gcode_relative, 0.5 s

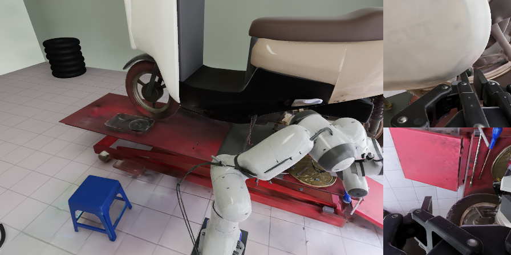R 348 -382 397, 49 1 -87, 0 100 2, 89. L 644 -160 180, 100 0 1, 0 -94 -33, 15. Camera -527 258 900, 78 31 -54, 37 -93 0

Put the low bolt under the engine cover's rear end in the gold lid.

T2 G91 G1 X0.9 Y0.5 Z-0.1 A-0.1 B0.0 C-0.1 S0.0
